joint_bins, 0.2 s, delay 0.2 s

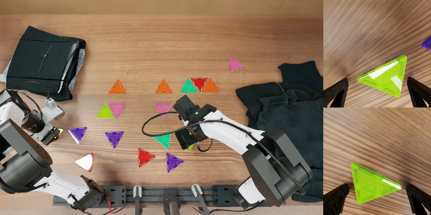R joints 38 97 49 -43 -1 12, 206 -94 14, -1 -1 -100, 42 -91 0, 85. L joints 40 106 62 -46 -1 79, 234 453 16, -1 0 -100, -62 -79 1, 85. Camera 26 28 899, 32 0 -95, -1 -100 0

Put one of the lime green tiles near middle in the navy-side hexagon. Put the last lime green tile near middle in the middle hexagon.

128 128 128 128 128 128 237 129 129 129 128 128 129 237
